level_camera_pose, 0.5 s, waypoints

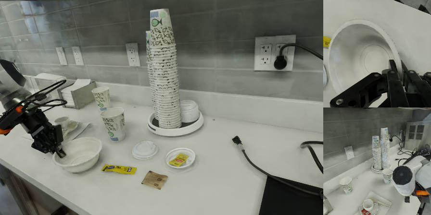R -377 374 570, 49 83 -27, -84 53 9, 10. Camera 417, -5 39 92, 99 12 0
R406594392549583473416553509010

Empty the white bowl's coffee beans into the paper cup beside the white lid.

R406594393550583474416554509033
